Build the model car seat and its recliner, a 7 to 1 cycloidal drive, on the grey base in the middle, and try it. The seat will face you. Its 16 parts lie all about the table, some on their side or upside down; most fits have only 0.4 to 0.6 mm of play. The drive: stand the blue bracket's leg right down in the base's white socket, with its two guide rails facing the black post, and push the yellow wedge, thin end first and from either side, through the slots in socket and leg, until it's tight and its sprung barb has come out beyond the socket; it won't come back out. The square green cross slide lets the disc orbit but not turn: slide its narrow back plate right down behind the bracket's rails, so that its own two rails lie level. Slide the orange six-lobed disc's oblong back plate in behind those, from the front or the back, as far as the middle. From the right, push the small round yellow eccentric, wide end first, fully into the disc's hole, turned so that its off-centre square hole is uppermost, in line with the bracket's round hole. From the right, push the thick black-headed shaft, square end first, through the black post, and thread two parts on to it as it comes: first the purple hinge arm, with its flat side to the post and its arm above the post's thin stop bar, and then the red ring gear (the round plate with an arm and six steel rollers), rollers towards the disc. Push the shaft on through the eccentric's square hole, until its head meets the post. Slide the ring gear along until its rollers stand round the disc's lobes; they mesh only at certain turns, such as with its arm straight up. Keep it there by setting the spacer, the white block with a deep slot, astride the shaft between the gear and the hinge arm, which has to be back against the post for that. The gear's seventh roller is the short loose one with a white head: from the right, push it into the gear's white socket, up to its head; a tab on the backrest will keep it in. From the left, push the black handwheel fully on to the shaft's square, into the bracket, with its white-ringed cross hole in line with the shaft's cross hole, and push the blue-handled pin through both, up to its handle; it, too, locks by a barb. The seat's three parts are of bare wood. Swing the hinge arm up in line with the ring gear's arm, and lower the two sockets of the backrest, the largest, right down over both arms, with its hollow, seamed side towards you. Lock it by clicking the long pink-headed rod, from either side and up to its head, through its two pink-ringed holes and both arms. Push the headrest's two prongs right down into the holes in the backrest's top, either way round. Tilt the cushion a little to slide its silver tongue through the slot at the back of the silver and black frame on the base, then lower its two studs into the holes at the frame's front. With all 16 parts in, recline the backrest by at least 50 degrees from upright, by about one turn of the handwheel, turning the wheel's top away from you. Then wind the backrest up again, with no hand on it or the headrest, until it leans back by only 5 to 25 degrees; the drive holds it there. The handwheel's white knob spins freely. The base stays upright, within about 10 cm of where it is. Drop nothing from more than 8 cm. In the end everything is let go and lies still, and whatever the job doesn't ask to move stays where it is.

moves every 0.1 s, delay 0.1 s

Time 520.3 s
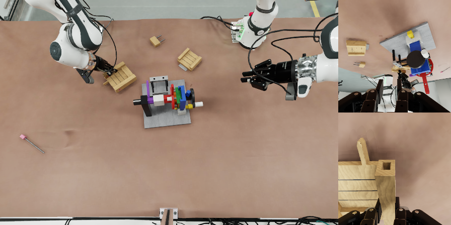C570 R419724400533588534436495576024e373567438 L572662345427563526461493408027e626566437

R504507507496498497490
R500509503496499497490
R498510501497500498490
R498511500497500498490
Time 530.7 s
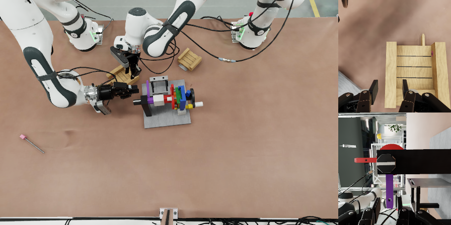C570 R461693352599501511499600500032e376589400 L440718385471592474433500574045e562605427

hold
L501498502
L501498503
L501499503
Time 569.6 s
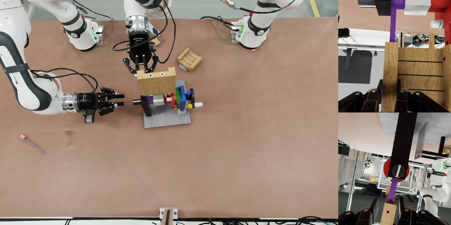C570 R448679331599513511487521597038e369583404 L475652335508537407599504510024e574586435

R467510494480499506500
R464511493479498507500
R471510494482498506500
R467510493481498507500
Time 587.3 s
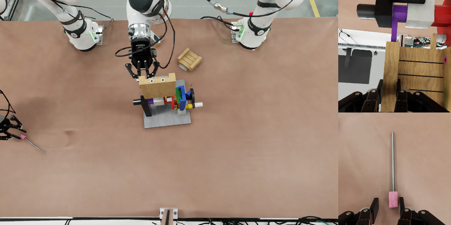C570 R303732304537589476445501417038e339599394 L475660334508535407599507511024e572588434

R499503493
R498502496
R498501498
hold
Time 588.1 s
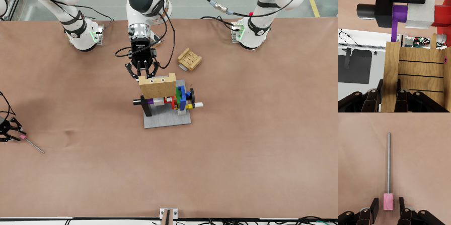C570 R303733302538589474445499417038e338601393 L475660334508535407599507511024e572588434

R502499501
R501499501
R501499501
R501499501
R501499501
R501499501500500500462 L500500500500500500529
R501499501500500500462 L500500500500500500529
R501499501500500500463 L500500500500500500529
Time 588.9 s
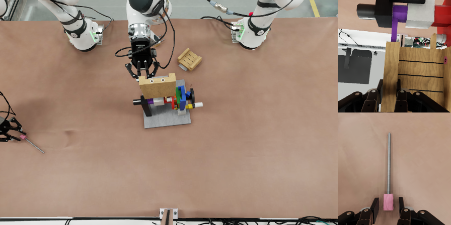C570 R303733302538589474445499416028e338601393 L475660334508536407599507511030e572588434

R501499501500500500480 L501498499499500499519
R501499501500500500484 L501497499498500499505
R501499501500500500484 L501496499
R501499501500500500484 L501496499
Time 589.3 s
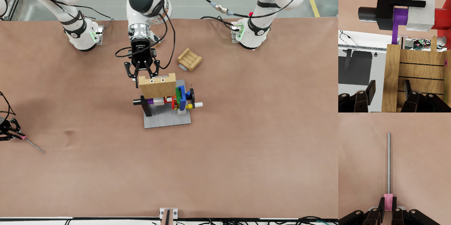C570 R303732302538589474445499416016e338601393 L475661335508537407599507511053e572589434

R501499501 L501496499
R501499501 L501496499
R501499501 L501496499
R501499501 L501496499
R501499501 L500497500
R501499501 L500497500
R501499501 L500498501
R501499501
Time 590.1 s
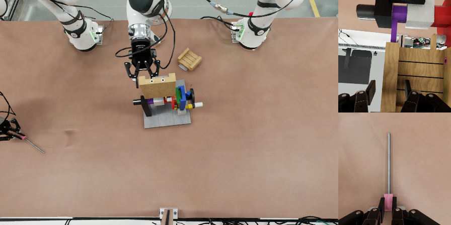C570 R303732302538589474445499416016e338601393 L475660334508536407599507511053e572589434

R501499501
R501499501
hold
R500499502
R500499502
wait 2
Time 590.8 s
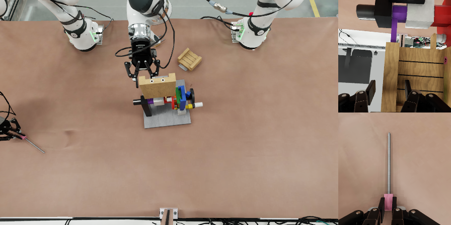C570 R303732302538589474445499416016e338601393 L475660334508535407599506511053e572589434

hold
hold
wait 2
L499494514
L498488528
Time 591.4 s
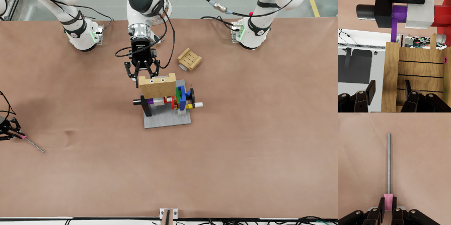C570 R303732303538589474445499416016e338600394 L475660335508535407599506511053e572588434

L498486533
L500481531506500505536
L503480525513499511536
L508478517519498515534
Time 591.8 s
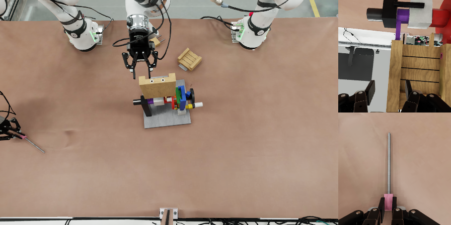C570 R303732303538589474445499416016e338600394 L472655343506535407599509510062e574586437

L508477511523498518520
L508478507523498517506
L507481505522498515500
L504486504519499512500
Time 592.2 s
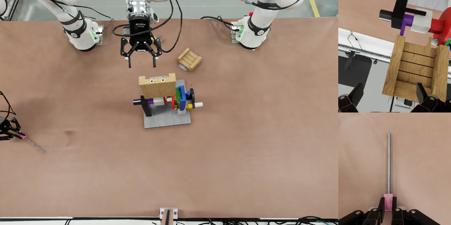C570 R303732303538589474445499416016e338600394 L474647346502551414596524517089e581580438

L501491505517500510500
L499495505514500508500
L498496505513500506500
L497495504512501506500
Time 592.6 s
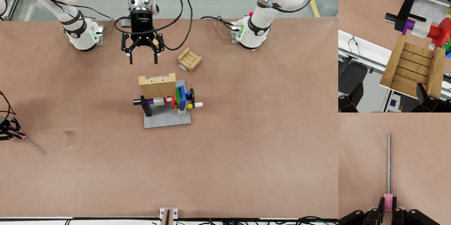C570 R303732303538589474445499416016e338600394 L476643347499562421592531523089e587577438

L496493503512501506500
L495490502511501506500
L495492501509501505500
L493494500507502504500
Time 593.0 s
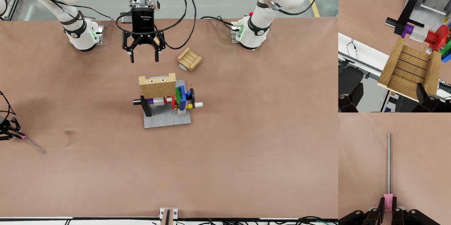C570 R303732303538589474445499416016e338600394 L477641348498567426590533528089e588576438

L492497501506503502500
L491499501505503502500
L492499501505503502500
L492499500505503502500
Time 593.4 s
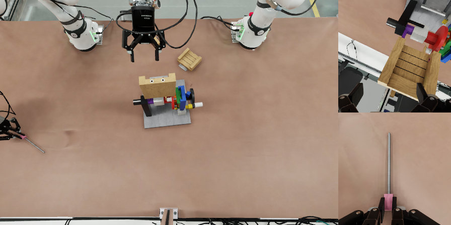C570 R303732303538589474445499416016e338600394 L477641348497569427590534529089e589575438

L494498499504502501500
L496498498
L496499499
L497501500
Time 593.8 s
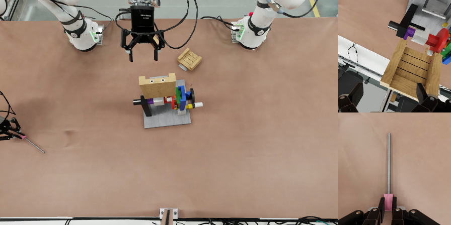C570 R303732303538589474445499416016e338600394 L476640348495571430590534528089e589575437

L497503500
L498503500
L498503499
L498503499
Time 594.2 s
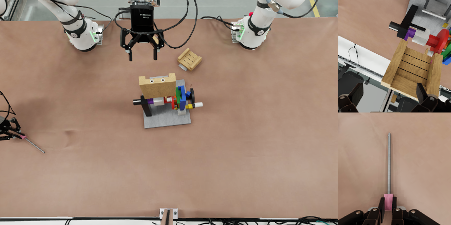C570 R303732303538589474445499416016e338600394 L476640348494571430590534528089e589575437

L499502499
hold
hold
hold
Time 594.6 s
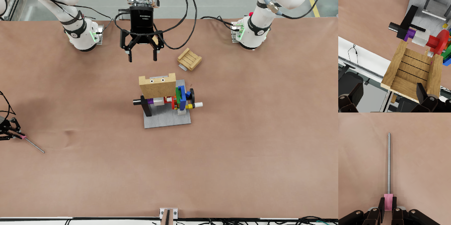C570 R303732303538589474445499416016e338600394 L475641348495572430590534528089e589576437

L502489500506497505500
L503480500512495509500
L508471499517492512500
L513464497519491512500
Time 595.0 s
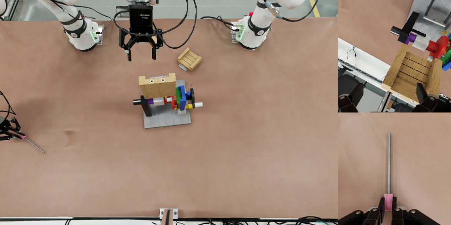C570 R303732303538589474445499416016e338600394 L474639349492577436587537534089e589576436

L520463499520489511500
L525464502520487510500
L531468503520486509500
L535472504519485508500
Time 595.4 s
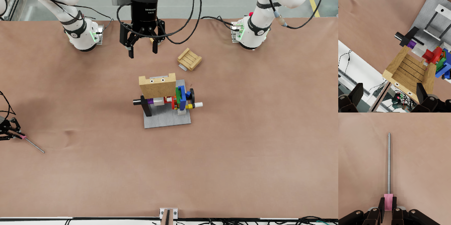C570 R303732303538589474445499416016e338600394 L478628347487587453576539552089e592575434

L541477503519483506500
L546481503519482505500
L550484503518480504500
L553487502517478503500
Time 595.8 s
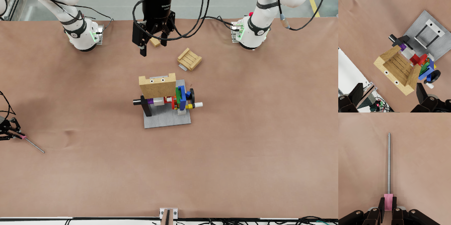C570 R303732303538589474445499416016e338600394 L488621346486594470564532570089e596574433

L540492504512483502500
L541495504511482501500
L545497505511479501500
L540499506509482500500
